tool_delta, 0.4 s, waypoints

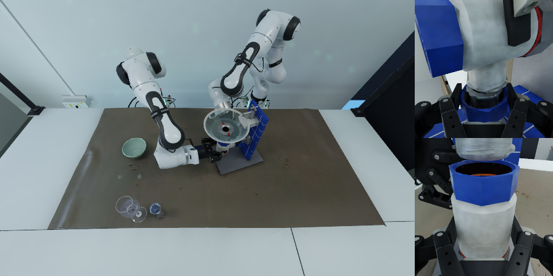R 97 733 477, 91 18 37, 38 0 -93, 66. L 169 722 497, 36 51 -78, -16 86 49, 64. Camera 878, 2 81 59, 100 -2 0

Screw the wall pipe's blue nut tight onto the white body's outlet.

R500500500499500501460 L521500498499501498460
